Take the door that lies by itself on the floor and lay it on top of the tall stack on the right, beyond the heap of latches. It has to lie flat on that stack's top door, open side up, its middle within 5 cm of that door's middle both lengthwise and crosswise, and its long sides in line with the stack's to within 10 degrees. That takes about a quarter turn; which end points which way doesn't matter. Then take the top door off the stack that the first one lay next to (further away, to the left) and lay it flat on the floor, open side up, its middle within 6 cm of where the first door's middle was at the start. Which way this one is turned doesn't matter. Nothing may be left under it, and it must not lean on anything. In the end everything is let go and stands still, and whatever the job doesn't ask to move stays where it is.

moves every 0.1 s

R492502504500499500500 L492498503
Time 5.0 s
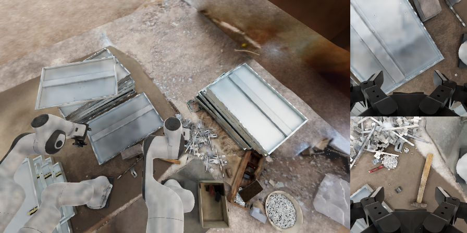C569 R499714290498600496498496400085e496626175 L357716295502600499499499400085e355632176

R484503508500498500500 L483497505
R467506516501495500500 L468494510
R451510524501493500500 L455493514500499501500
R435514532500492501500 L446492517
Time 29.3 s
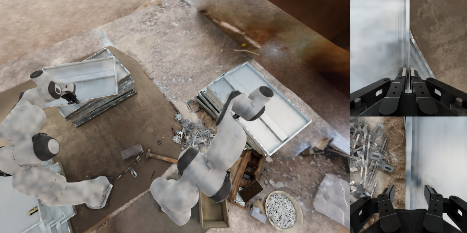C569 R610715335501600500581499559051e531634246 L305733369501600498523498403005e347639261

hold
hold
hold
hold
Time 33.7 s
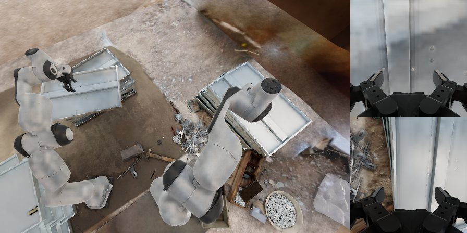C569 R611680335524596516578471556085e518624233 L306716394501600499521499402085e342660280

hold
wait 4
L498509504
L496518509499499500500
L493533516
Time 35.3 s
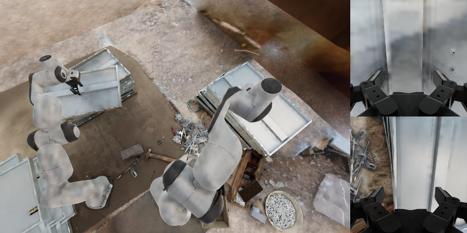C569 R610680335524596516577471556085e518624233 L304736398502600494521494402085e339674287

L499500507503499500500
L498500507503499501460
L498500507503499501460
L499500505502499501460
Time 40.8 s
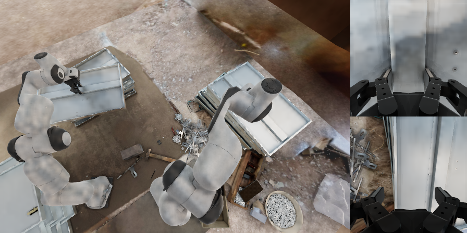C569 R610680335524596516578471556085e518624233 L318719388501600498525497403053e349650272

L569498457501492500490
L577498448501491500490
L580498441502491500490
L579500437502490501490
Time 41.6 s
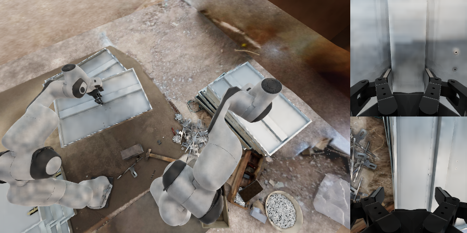C569 R610680335524596516578471556085e518624233 L365718365501600496544496410053e360632249

L570503441504490500490
L568505444504490500490
L554518453504492500490
L541530461504493501490
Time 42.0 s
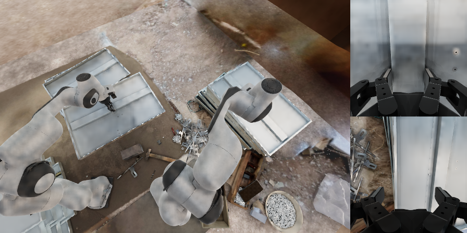C569 R610680335524596516578471556085e518624233 L387720351501600496552496415053e362628240

L520552475504496501490
L504570485504497501490
L491581494503499500490
L486587499
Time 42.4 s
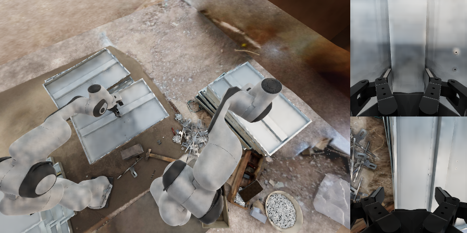C569 R610680335524596516578471556085e518624233 L390739347501600497555497417053e364629242

L482582504
L480573508503501500490
L482561508503502499490
L485552507503503499490
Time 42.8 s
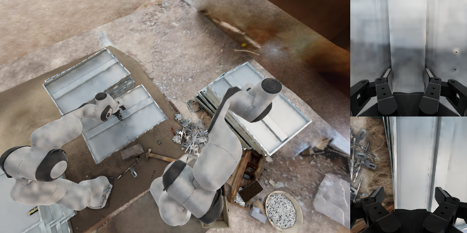C569 R610680335524596516578471556085e518624233 L384761349499600497557498418053e366634253

L491544503503503498490
L496540500503503498490
L500539498502503498490
L501538497502503497490
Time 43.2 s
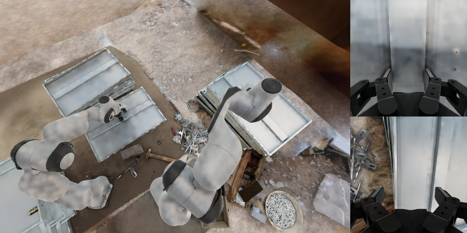C569 R610680335524596516578471556085e518624233 L382774350499600497557499418053e368639260

L502538496502503497490
L502537496502502497490
L502531497502502498490
L502526497502502498490
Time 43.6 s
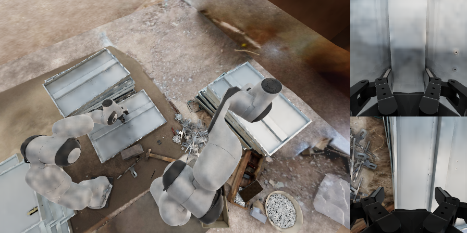C569 R610680335524596516578471556085e518624233 L382785350499600497557498418053e369644266

L502521498502502498490
L502518498502502497490
L501512497502502497490
L500507496502502498490
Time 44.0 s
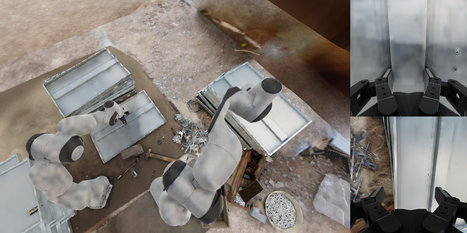C569 R610680335524596516578471556085e518624233 L383789350499600497557498418053e370647268

L500505496502503498490
L500505496502503498490
L500505496502503498490
L500505496502503498490
L500505496502503498490
L500505495502503499490
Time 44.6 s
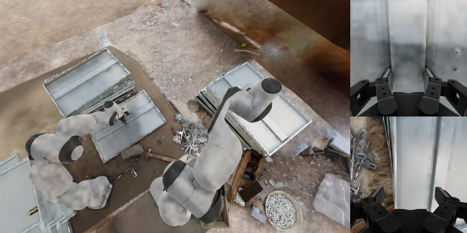C569 R610680335524596516578471556085e518624233 L383789350501600498557498418053e370646268

L500505495502503499490
L500505495
L500505495
L500505495
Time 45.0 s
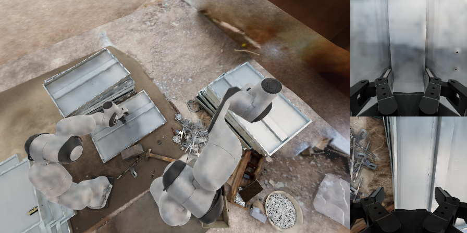C569 R610680335524596516578471556085e518624233 L383789350502600500556499417053e369646268

L500505495
L500504495
L500504495
L500504495
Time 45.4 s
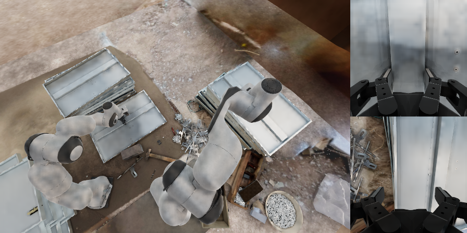C569 R610680335524596516578471556085e518624233 L383789350502600501556500417053e369646268

L500504495498501501523
L500504495498501501523
L500504495498501501523
L499503497498497501516
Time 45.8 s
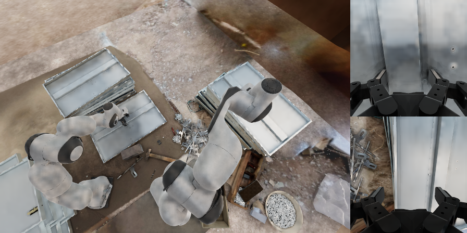C569 R610680335524596516578471556085e518624233 L384791348502600500551499414073e370646268

L497500502499495501506
L496499505499494501500
L496499505499494501500
L497499505499495501500
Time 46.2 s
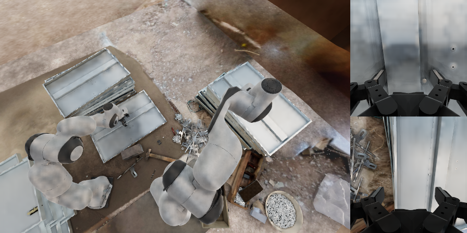C569 R610680335524596516578471556085e518624233 L383791349501600500553499415076e370646268

L498499504499497501500
hold
hold
hold
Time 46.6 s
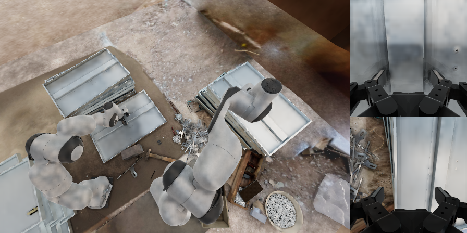C569 R610680335524596516578471556085e518624233 L383790350501600499555499416076e370646268

L500492499500500500509
L500482499500500500509
L500464498500500500506
L499446496
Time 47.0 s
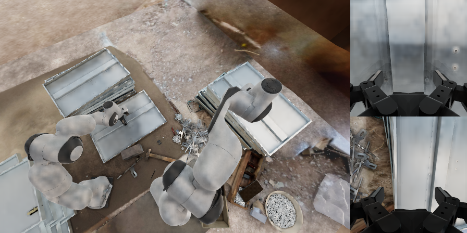C569 R610680335524596516577471556085e518624233 L383787350501600499555499417085e369645266

L496430490
L494420483
L489417471
L484418459
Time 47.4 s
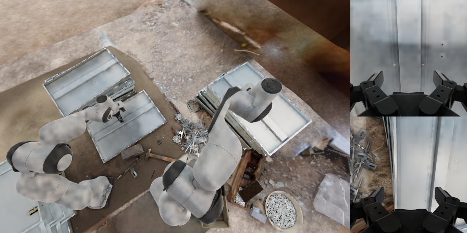C569 R610680335524596516577471556085e518624233 L381767350500600499555499417085e366636255

L482425453
L482432451
L486447456
L489459462
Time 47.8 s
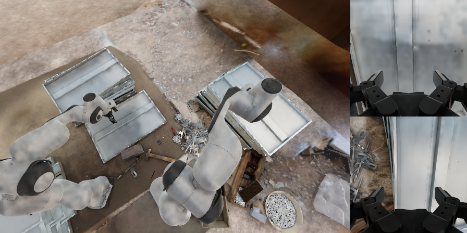C569 R610680335524596516577471556085e518624233 L376747341500600498556499417085e361628239

L494476471
L497489479
L499497485
L500501488
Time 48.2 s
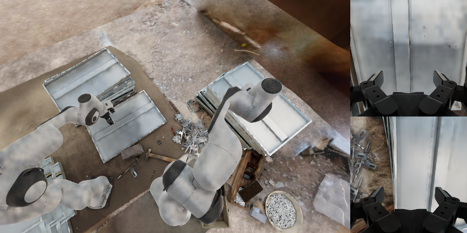C569 R610680335524596516577471556085e518624233 L375743337500600499556499417085e359626232

L500501490
L500500491
L501498493
L501497495
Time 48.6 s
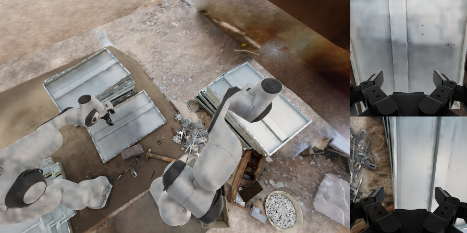C569 R610680335524596516578471556085e518624233 L374743335500600498556498417085e358626232

L501497498
hold
L501500501
L501502502
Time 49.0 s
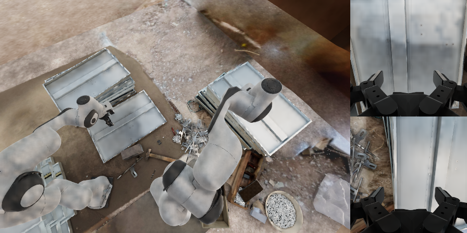C569 R610680335524596516577471556085e518624233 L374742334501600499555499417085e358625230

L501502503
L500502503
L500502503
L500502502
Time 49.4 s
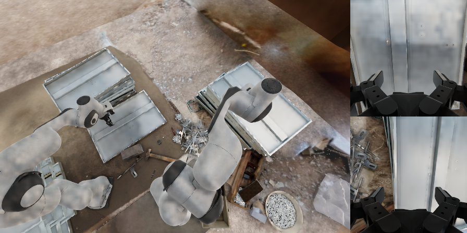C569 R610680335524596516577471556085e518624233 L375742334501600499555499417085e358625230

L500502502
L500502502
L500502502
L500502502
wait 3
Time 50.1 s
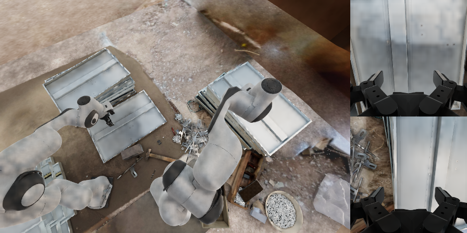C569 R610680335524596516577471556085e518624233 L375743334501600499555499416085e358625230

L501498501
L501498501
hold
hold
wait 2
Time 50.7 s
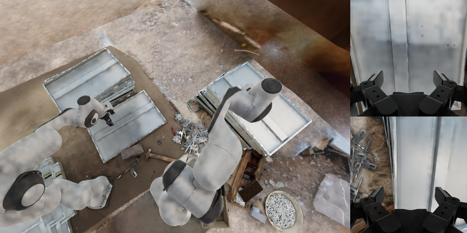C569 R610680335524596516577471556085e518624233 L375743335501600500555499416085e358625230

done
